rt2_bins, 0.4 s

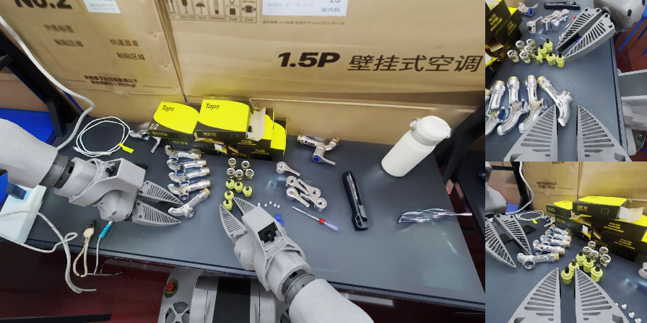R 554 14 41, 70 51 -51, 59 -81 0, 26. L 539 149 24, 4 -57 -82, -100 -9 1, 36. Camera 353 -37 562, 53 5 -85, 5 -100 -2

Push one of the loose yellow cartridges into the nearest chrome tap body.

0 130 129 126 128 128 128 199 129 127 128 128 127 127 176
